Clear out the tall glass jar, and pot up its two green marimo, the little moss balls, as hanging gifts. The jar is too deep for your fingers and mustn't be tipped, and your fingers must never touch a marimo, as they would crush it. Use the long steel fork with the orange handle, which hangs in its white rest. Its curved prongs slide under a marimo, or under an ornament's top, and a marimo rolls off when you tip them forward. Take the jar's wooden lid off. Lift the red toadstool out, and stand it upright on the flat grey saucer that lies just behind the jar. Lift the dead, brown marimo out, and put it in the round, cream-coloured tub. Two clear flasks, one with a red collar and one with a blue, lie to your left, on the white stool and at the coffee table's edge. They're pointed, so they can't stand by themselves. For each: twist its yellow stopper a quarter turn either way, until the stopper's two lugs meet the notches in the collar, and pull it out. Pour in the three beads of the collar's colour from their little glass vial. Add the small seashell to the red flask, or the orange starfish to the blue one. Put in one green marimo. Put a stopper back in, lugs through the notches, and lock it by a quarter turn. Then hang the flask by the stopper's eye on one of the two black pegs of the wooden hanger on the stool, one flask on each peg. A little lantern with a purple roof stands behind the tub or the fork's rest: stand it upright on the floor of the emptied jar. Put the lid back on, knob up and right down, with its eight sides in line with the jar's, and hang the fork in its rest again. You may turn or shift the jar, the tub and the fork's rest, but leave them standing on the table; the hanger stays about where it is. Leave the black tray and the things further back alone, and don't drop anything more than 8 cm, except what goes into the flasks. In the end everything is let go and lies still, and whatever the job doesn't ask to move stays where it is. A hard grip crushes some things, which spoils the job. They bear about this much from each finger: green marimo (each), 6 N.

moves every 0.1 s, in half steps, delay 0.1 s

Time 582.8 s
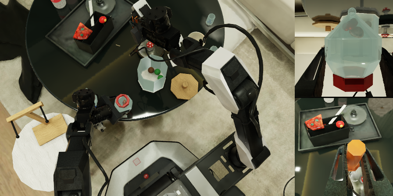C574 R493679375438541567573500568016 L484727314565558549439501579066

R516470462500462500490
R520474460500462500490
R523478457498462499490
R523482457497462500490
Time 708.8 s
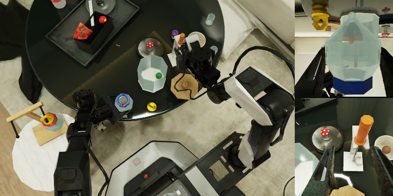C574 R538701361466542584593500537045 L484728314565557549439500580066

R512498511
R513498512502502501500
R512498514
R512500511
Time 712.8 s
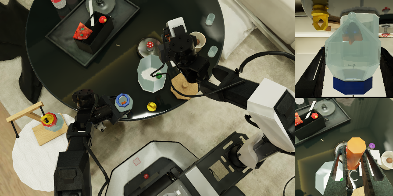C574 R519667353467541585593501536016 L484728314565557549439500580066

R433520472
R437540477498496499490
R457562487
R473572492
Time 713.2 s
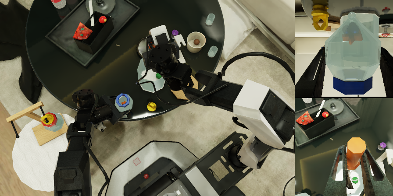C574 R509669348466541585593501537016 L484728314565557549439500580066

R492582497
R498584496
R502584497
R502582497
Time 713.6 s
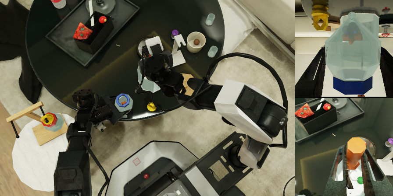C574 R505681348465540584592501538016 L484728314565557549439500580066

R501582496
R501578496
R502556497
R502546497
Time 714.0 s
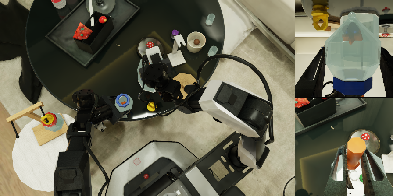C574 R505696348465541584593501538016 L484728314565557549439500580066

R501538498
R501538498
R501538498
R501524498
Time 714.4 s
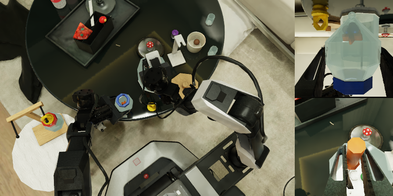C574 R505703348465541584593501538016 L484728314565557549439500580066

R506516499
R510512500
R513512502
R510512503
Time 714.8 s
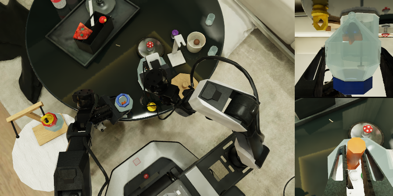C574 R506706348465541584592501538016 L484728314565557549439500580066

R512510504
R512510504
R512506504
R509504502
